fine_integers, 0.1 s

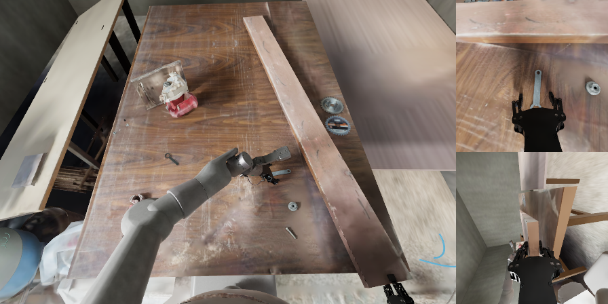R 111 -495 73, 98 6 -21, -20 -2 -98, 28. L 507 -172 15, 22 -61 -77, -94 -34 0, 71. Camera 148 0 854, 48 3 -88, 1 -100 -2
11107,-49509,7261,-13959,13064,-10643,2800,50689,-17242,1493,21508,-15177,7886,7060

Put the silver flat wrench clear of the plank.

11131,-49524,7276,-13971,13064,-10630,0,50677,-17148,1480,21514,-15136,7795,3046
